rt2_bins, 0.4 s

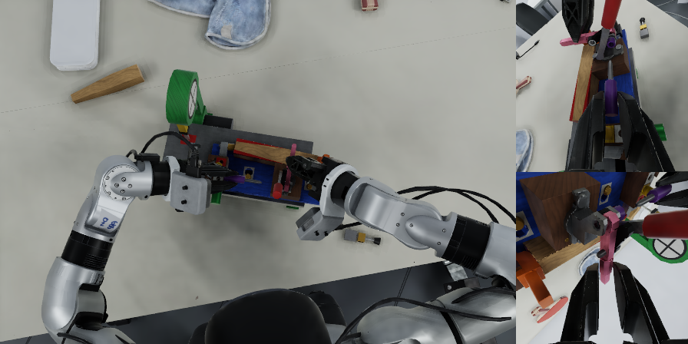R 285 -95 149, 65 47 -60, 12 71 70, 10. L 284 6 135, -8 -89 -45, -81 32 -49, 10. Camera 81 8 926, 25 -5 -97, -21 -98 0

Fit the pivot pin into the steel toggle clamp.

0 127 128 129 119 107 129 255 128 128 128 128 128 128 255
